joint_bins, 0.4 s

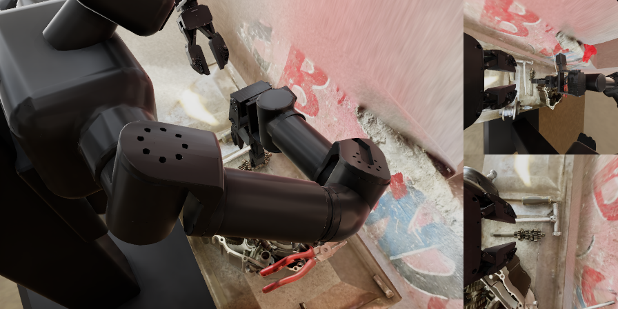R joints -71 -28 100 -109 -151 3 -74, 313 9 81, 2 5 -100, -1 -100 -5, 52. L joints -26 89 -38 -124 43 15 -55, 331 208 243, 0 -70 -71, -100 0 0, 34. Camera -20 -440 905, 30 47 -83, 84 -54 0

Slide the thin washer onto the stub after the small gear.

done
